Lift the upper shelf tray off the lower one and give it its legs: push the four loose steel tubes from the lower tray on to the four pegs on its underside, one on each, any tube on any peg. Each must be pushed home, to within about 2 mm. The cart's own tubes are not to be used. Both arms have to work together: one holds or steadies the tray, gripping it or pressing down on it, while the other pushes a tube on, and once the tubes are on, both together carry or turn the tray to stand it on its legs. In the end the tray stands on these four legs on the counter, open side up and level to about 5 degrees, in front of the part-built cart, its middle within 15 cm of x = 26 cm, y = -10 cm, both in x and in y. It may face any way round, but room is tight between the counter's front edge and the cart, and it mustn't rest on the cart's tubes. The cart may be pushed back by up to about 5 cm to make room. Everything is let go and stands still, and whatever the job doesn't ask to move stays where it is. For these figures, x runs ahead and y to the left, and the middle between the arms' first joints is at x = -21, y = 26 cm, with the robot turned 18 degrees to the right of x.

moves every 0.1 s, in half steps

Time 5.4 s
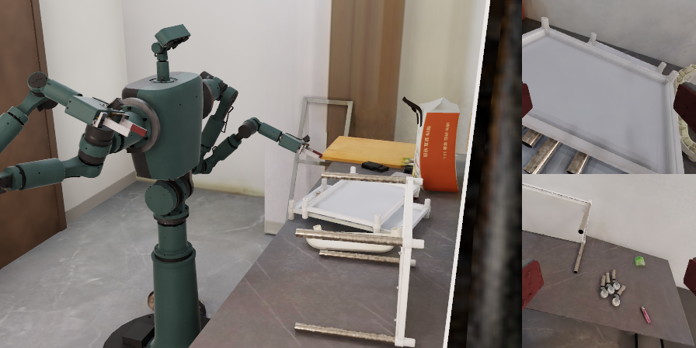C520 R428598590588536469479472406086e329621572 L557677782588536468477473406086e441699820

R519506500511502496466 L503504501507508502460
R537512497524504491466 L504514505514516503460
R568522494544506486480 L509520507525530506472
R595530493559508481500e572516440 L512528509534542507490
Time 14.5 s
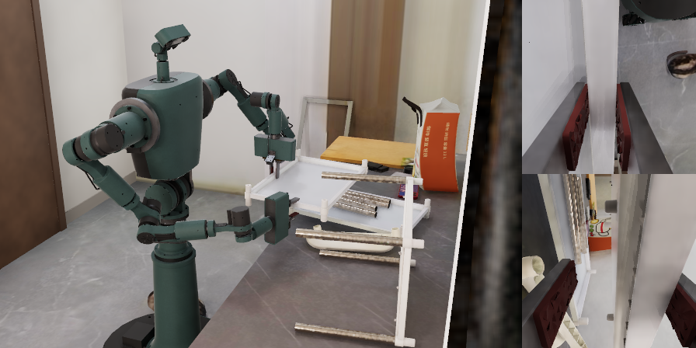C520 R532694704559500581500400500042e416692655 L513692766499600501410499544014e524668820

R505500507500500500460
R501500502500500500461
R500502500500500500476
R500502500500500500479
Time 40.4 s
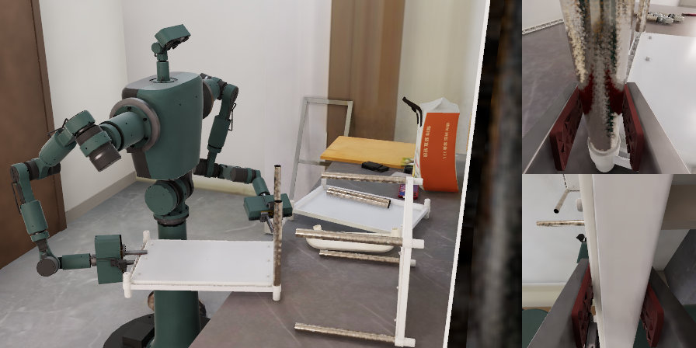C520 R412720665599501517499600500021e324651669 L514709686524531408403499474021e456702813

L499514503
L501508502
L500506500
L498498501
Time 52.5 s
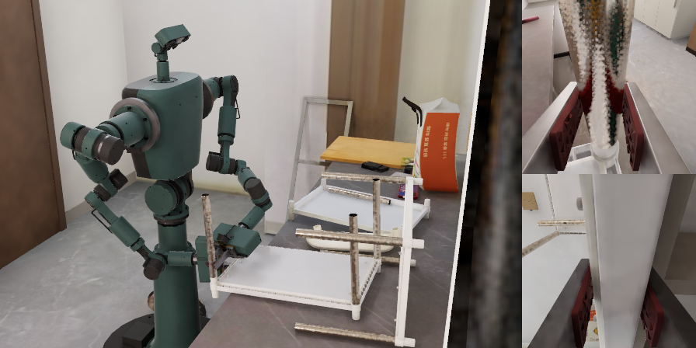C520 R489729674598493480507600497021e373677685 L464714634445535424421508561021e476678756

L502516499
hold
hold
hold
L500508500
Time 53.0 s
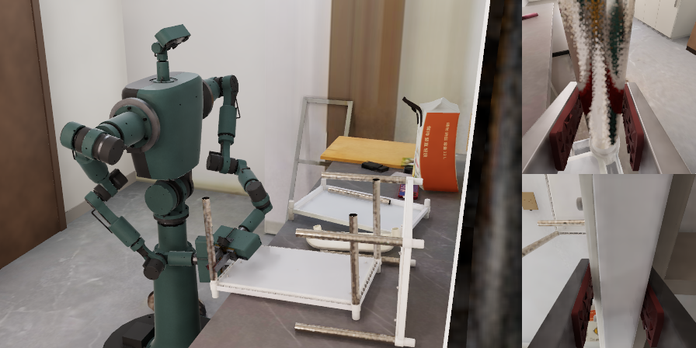C520 R489729674598493480507600497021e373677685 L464715634445535424421507561021e477677756

L500514500
L502520499
L502522499
L502516499
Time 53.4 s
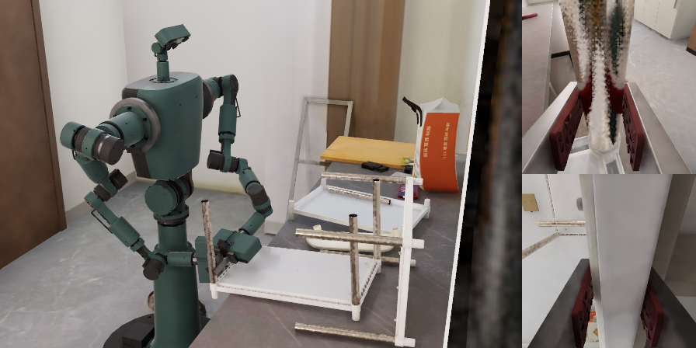C520 R489729673598492480507600497021e373677685 L464717633445534424421508561021e478676755

L502510499
L500506500
hold
L500494500
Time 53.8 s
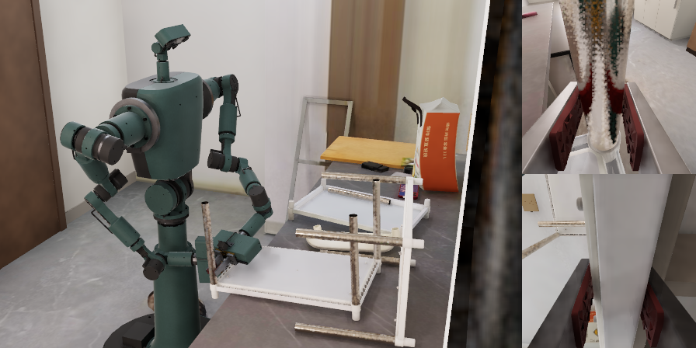C520 R489729673598492480507600497021e373677685 L464718633445534424421507561021e478675754

L500486500
L498492501
hold
hold
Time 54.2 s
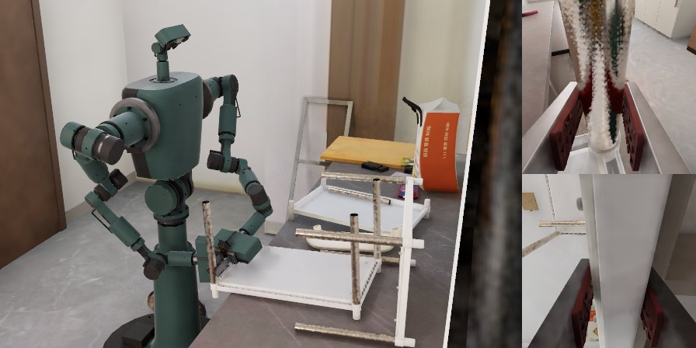C520 R489729674598493480507600497021e373677685 L465718633445535424421507560021e477676755

hold
L501502502500500500526
L500500500500500500526
L500500500500500500515
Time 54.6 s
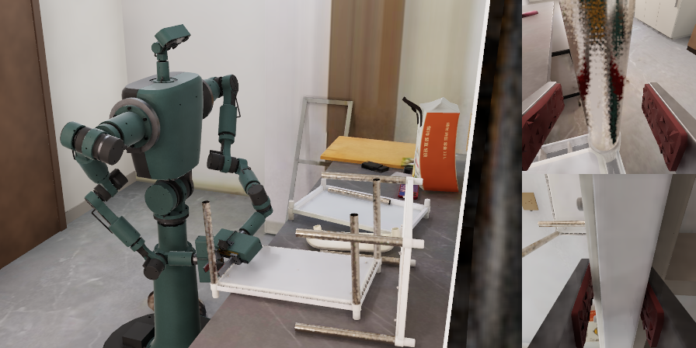C520 R489729674598493480507600497021e373677685 L465717633445535424421507560046e477677755

hold
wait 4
L512490515
L522480530
L537470561503498501500
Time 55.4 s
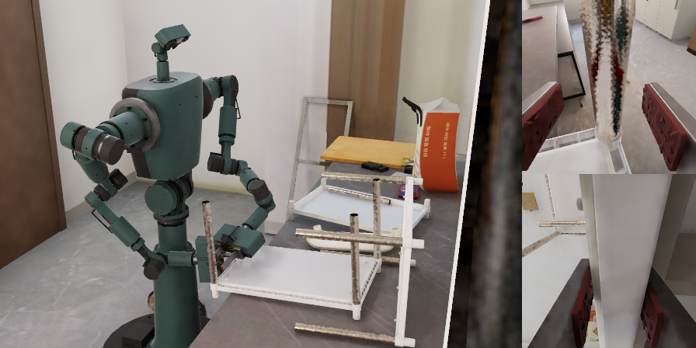C520 R489729674598493480507600497021e372677686 L468713638446534423420507560046e477680760

L548460585507496502500
R502488495501500504490 L551462607518486502500
R505474490503500508490 L548464621527480505500
R524460472504498511490 L541470630532476506500
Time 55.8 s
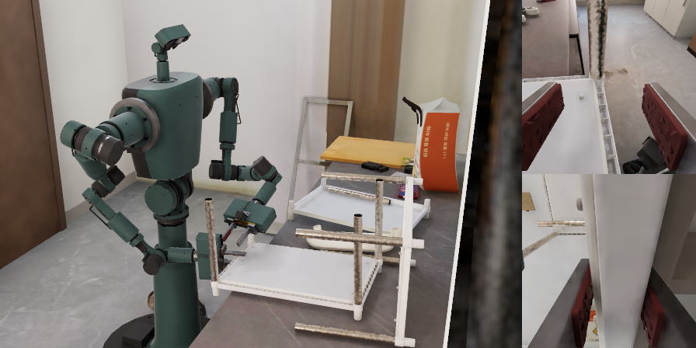C520 R490725672598497481503600498021e370675687 L479704661453544423414495550046e477691776

R544450456505494513490 L541470630534472507500
R558468449503492508490 L537474631536472506489
R564490447501494502490 L538470629536472506489
R558498455500494500490 L540468628536472506500
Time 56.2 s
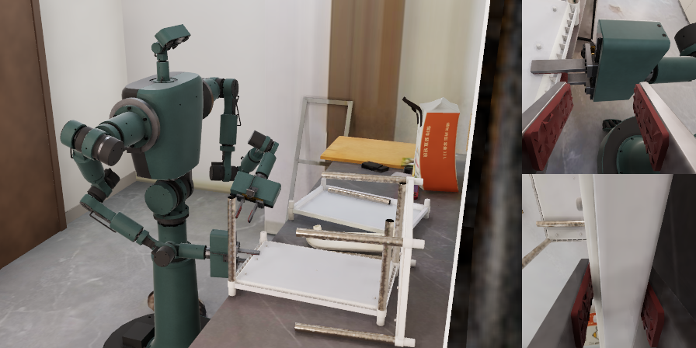C520 R502720662599502485498600500021e370679682 L487697688465562429406479527036e477696787

R545502467e517546447 L541468630537472508500
R525508480499498498490 L544468629537472508500e527492505
R509512490499498496490 L548470627536472506500
R503506497 L559478621534472507500
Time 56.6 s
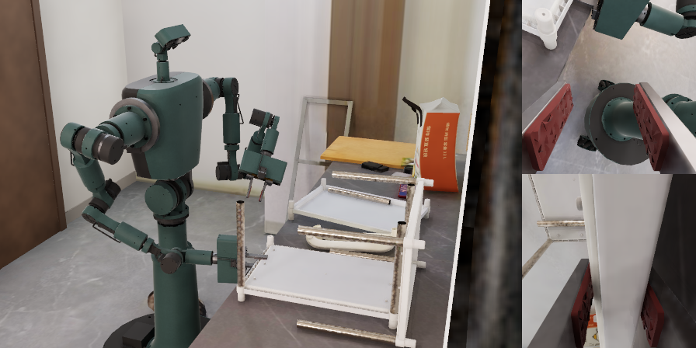C520 R507721658599500487500600500021e372685675 L496692716475578442405469499036e484694789

L571486619534472507500
L583498610534474507500
L593506605534474505500
L598510601532474507500
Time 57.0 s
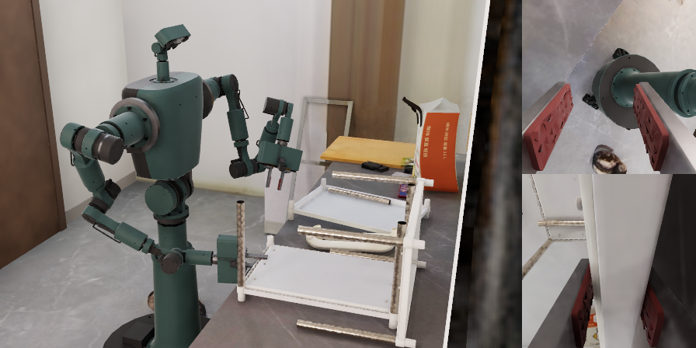C520 R507721658599500487500600500021e372685675 L514692739480589460410467473036e496689793

L600512600532474507500
L600512600532474506500e572464563
L600512600532474506500e571460574
L600514600532474507500
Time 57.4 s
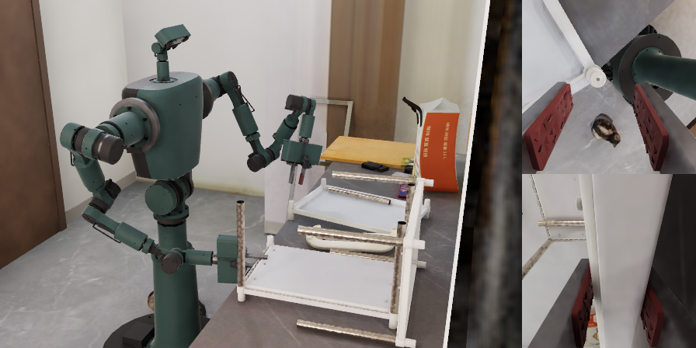C520 R507721658599500487500600500021e372685675 L535696760480596479419472449036e510681804

L600512600532474507500
L600512600532474506500
L600512600532474506500e555438559
L601512602532474507500e555430552
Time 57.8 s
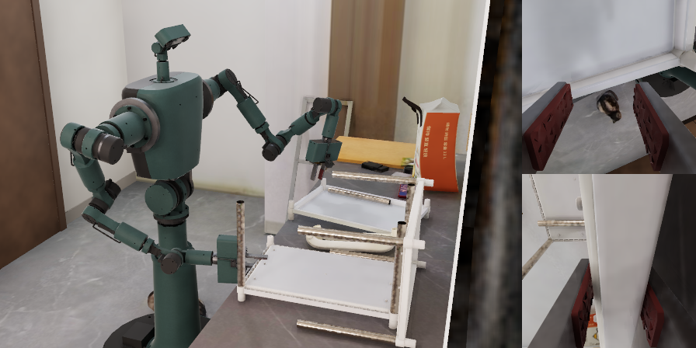C520 R507721658599500487500600500021e372685675 L556699781477597498432483429036e521670815

L601510602532474507500
L591512593530476506500
L584514585527478505500
L560526561520484503500
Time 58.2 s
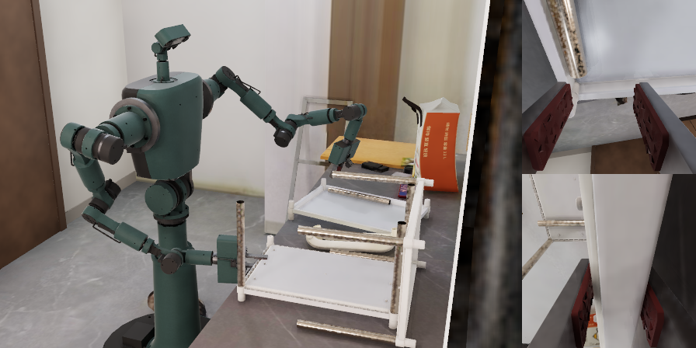C520 R507721658599500487500600500021e372685675 L574703800471595514445496416036e531656819

L541534538513490502500
L519532518506496500500
L506522504
L502512499
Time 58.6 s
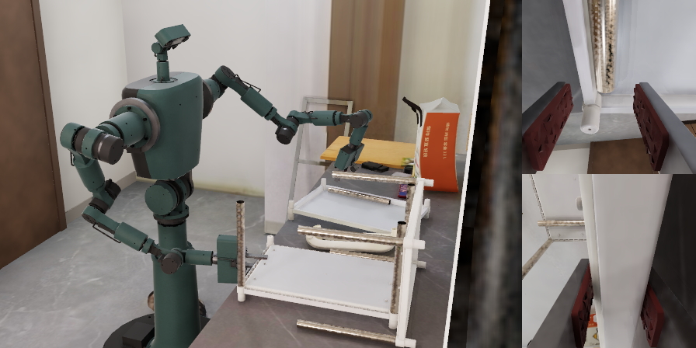C520 R507721658599500487500600500021e372685675 L578709804471594517448500415036e532653818

L500504500
hold
hold
L502506506504500499500
L507512512507500495500
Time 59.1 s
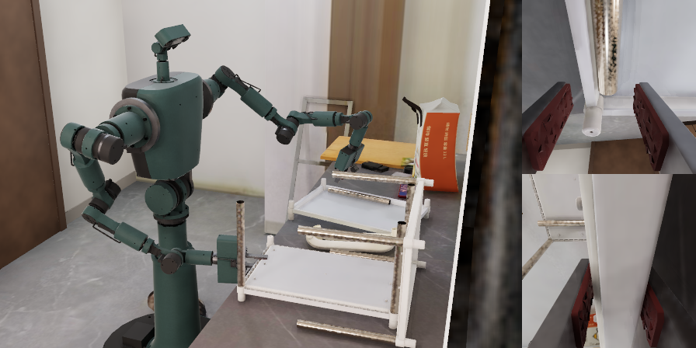C520 R507721658599500487500600500021e372685675 L579710805472594519448502415036e532653818

L510520522514500491500
L512526528519500489500
L510524522516500492500
L509518518512500493500
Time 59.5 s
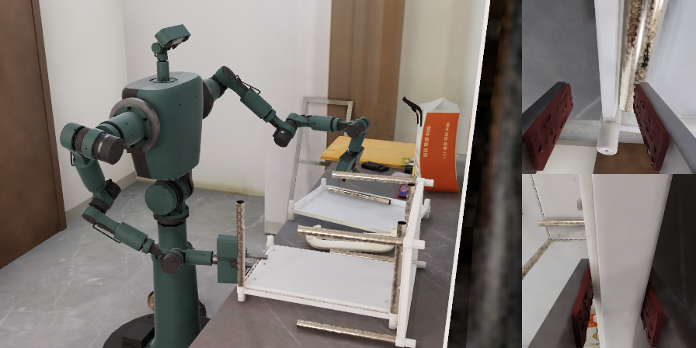C520 R507721658599500487500600500021e372685675 L581715809478593529448514416036e531656818

L505514509505500496500
L501514502
L500512500
L500512500
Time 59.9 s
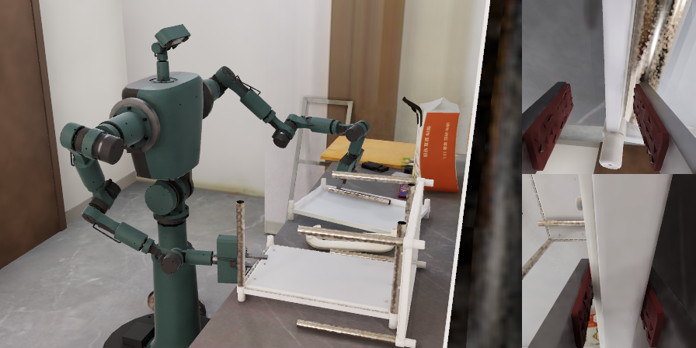C520 R507721658599500487500600500021e372685675 L582717809479593530449516416036e530657818

L499506496
L495502491
L488502483
L485502476
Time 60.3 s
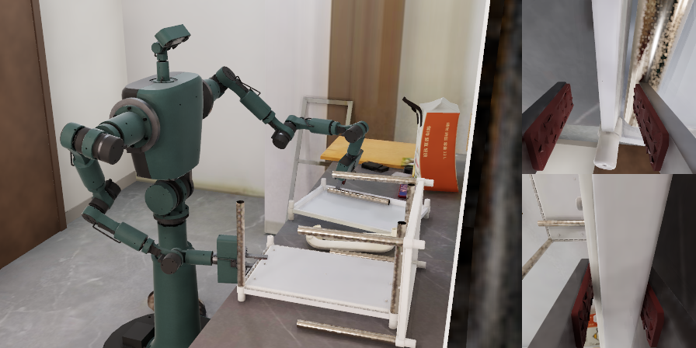C520 R507721658599500487500600500021e372685675 L580717808480593531449517416036e530658818

L483502470
L482502468
L482490473489500506500
L485476476481500511500
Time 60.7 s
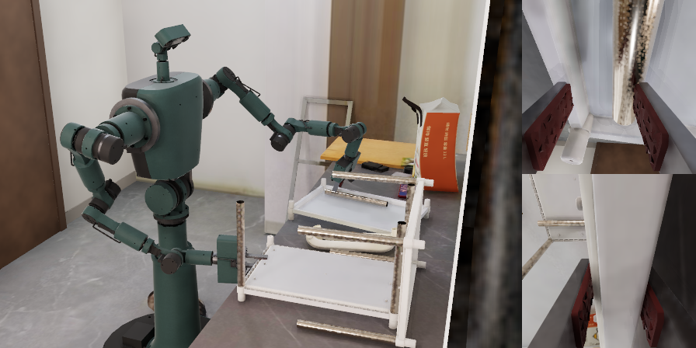C520 R507721658599500487500600500021e372685675 L576717801476594526448511415035e529659816

L488476479481498511500
L491478482483498511500
L495488491489500506500
L499496498
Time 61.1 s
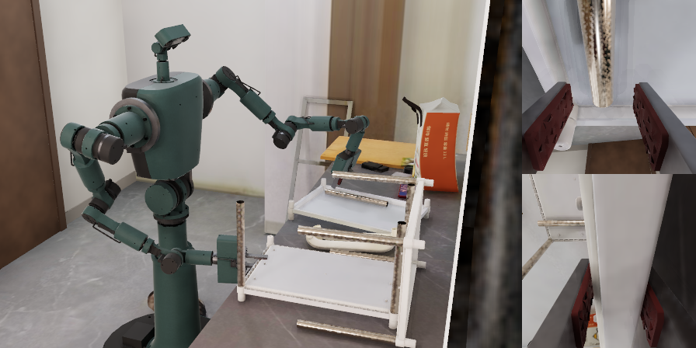C520 R507721658599500487500600500021e372685675 L575713798471594517448499414035e530657816

hold
hold
hold
L498508501
L496514506500498500500
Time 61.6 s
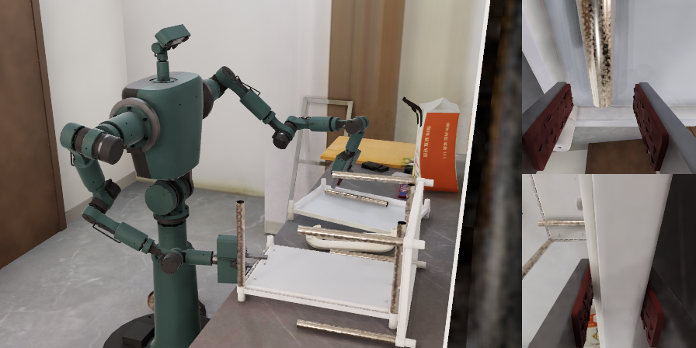C520 R507721658599500487500600500021e372685675 L574714798471594517448499414035e530658816

L496528506
L499540503
L499538503
L500534500
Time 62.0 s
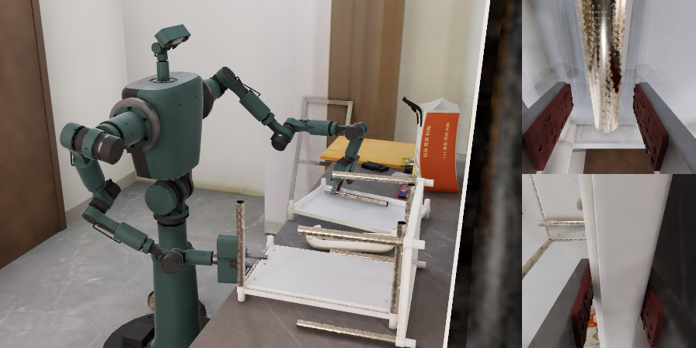C520 R507721658599500487500600500021e372685675 L574721800471594516449499414035e529660817

L500524500
L500514500
L500506500500500500464
L500502500500500500464
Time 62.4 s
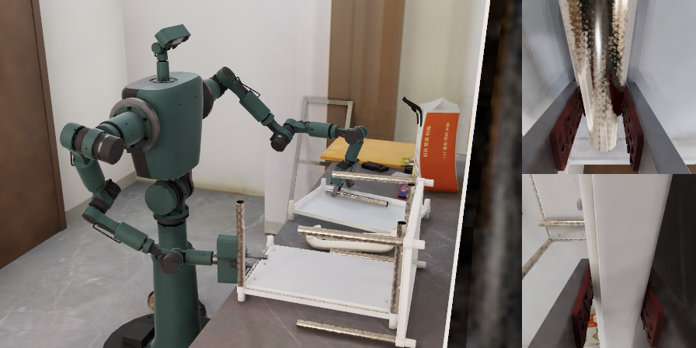C520 R507721658599500487500600500021e372685675 L574724800471594516449499414021e528661817

L500500500500500500479
L500500500500500500480
L500500500502500499480
hold
hold
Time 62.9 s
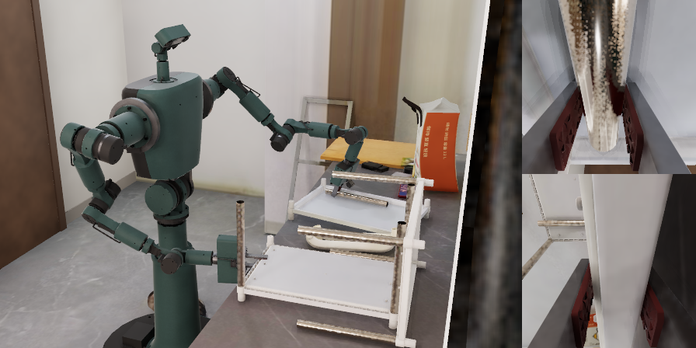C520 R507721658599500487500600500021e372685675 L574724800471594517449500414021e528660817

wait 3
L500480500
L500460500
L495426491497500499490
L489398483495502498490
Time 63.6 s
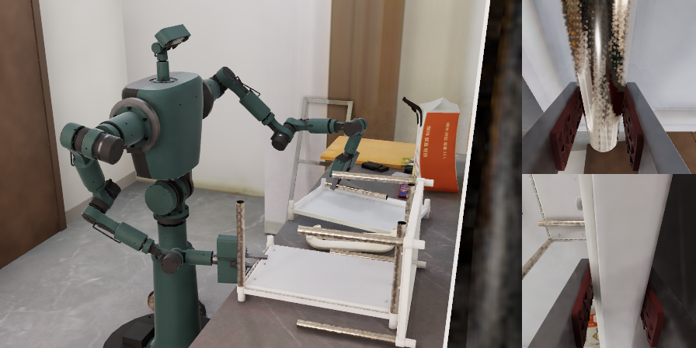C520 R507721658599500487500600500021e372685675 L573713798471594516448499414021e528660816

L467412444485510493490
L446436409474516488490
L431462393470518487490
L428474390469518486490
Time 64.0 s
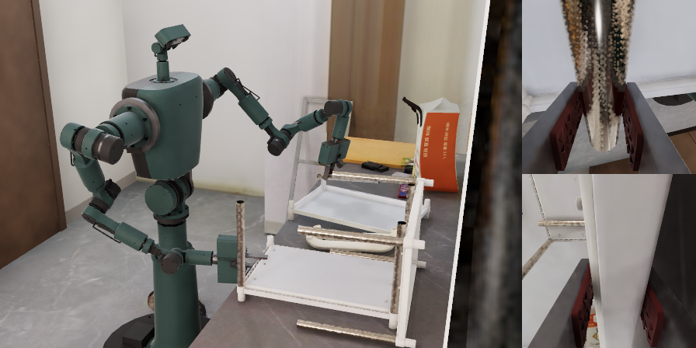C520 R507721658599500487500600500021e372685675 L562699779482598501439490421021e524667813

L427478386469518484490
L427478386469518484490
L426478384469520486490
L426478384469520486490
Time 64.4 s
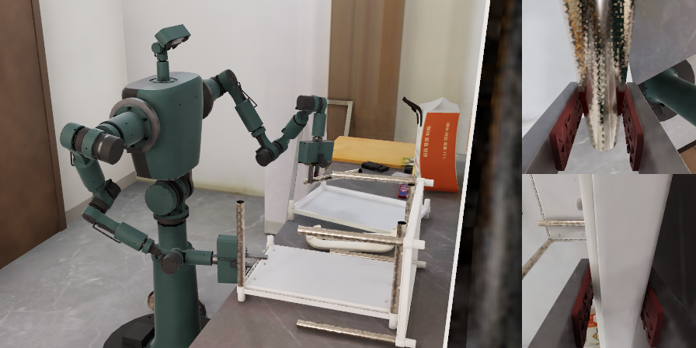C520 R507721658599500487500600500021e372685675 L547694755492598480428480434021e515676803

L427476386469520486490
L427476386469518486490
L427476386469518484490
L427476386469518484490
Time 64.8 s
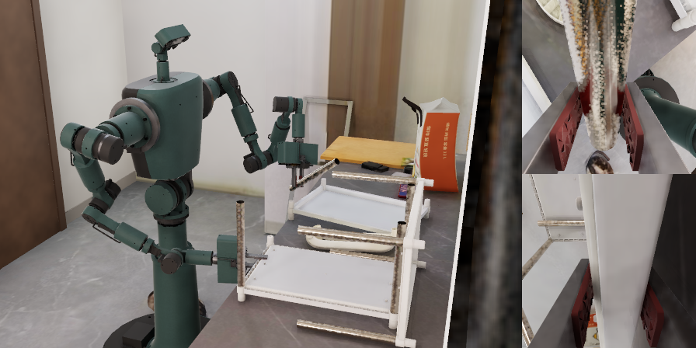C520 R507721658599500487500600500021e372685675 L531689731499591459417476450021e506683795

L430478383463522481490
L433478380458526479490
L441482383453528477490
L445486384448532474490
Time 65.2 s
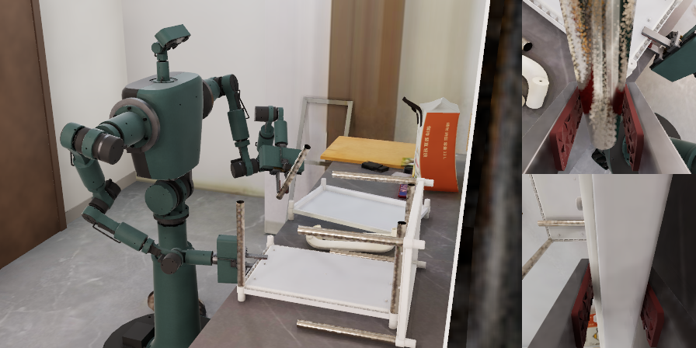C520 R507721658599500487500600500021e372685675 L518683705502572431405479476021e495690793

L452492392446532473490
L459494398446532473490
L465510409449530476490
L467526416454526478490
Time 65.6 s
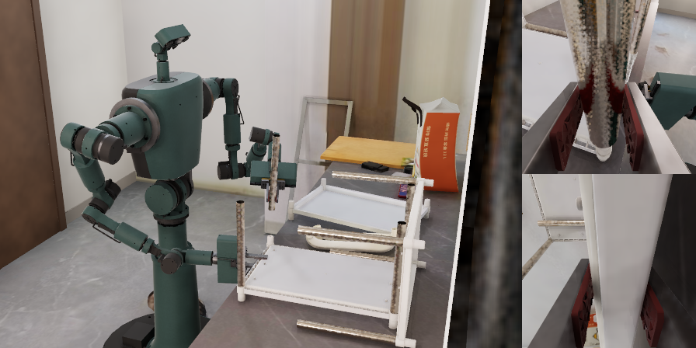C520 R507721658599500487500600500021e372685675 L509683683494540408400496505021e482697800

L480548452474514488490
L492562484491504499490
L499548498
L498530501
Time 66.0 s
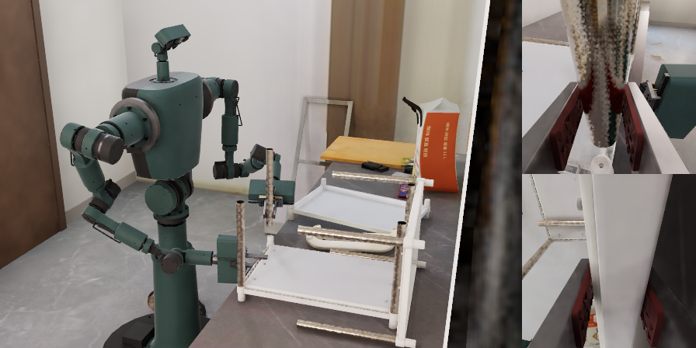C520 R507721658599500487500600500021e372685675 L508693679491533406400499509021e478699805

L500512500
hold
hold
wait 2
L503504509499500498506
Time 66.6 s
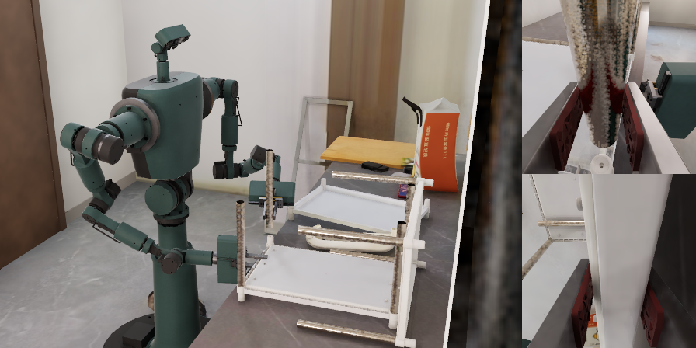C520 R507721658599500487500600500021e372685675 L508694679491533406400500509021e478699805

L507508519
L505514519
L504516516
L501520508
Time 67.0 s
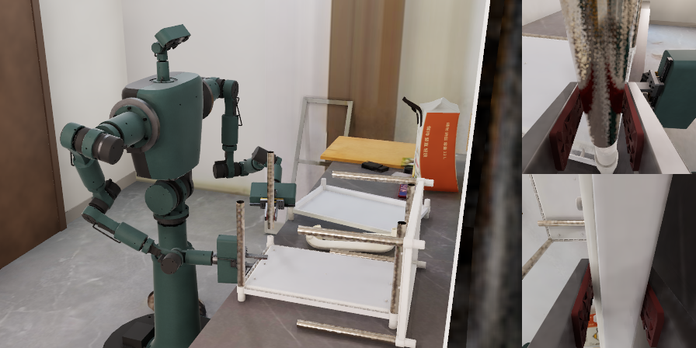C520 R507721658599500487500600500021e372685675 L509697683492532406400500509021e478699809

L501522502
L500522500
L500522500
L499518498
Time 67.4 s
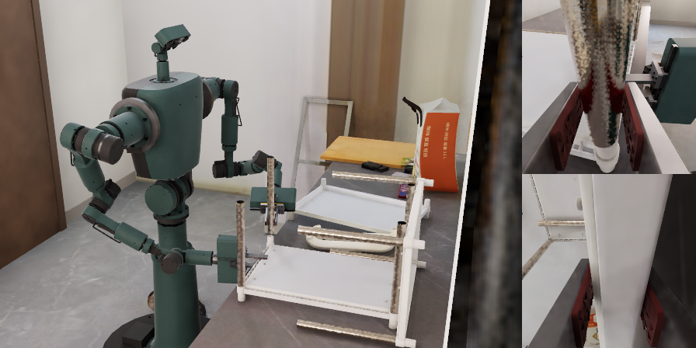C520 R507721658599500487500600500021e372685675 L509701683492532406400500509021e477699810

L499514496
L499516496
L501516496
L501518496
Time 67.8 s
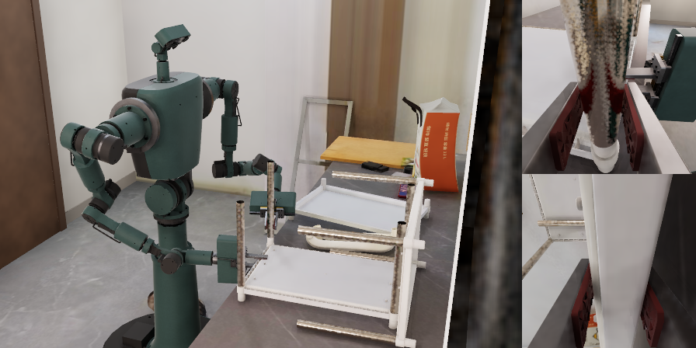C520 R507721658599500487500600500021e372685675 L509705682491532406400500509021e477699811

L499520498
L500512500
hold
hold
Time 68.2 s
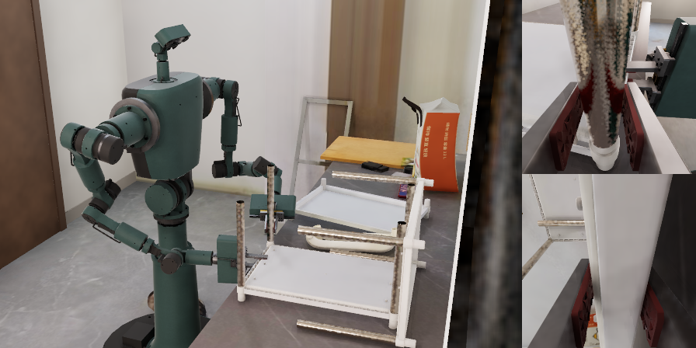C520 R507721658599500487500600500021e372685675 L509707682491533406400500509021e477699811

hold
L500508500
L500516500
L500522500
L500524500
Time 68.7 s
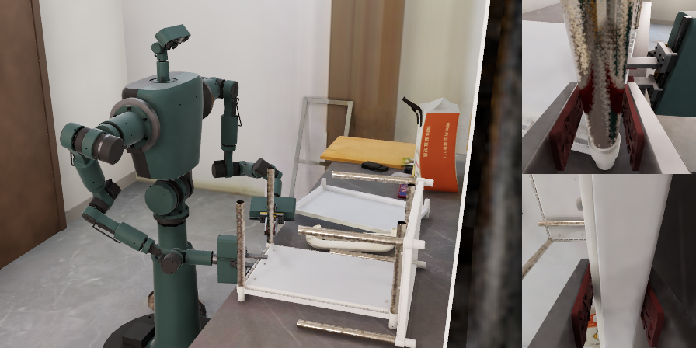C520 R507721658599500487500600500021e372685675 L509710681491532406400500509021e476699811

L500518500
L500510500
L500508500
L500506500
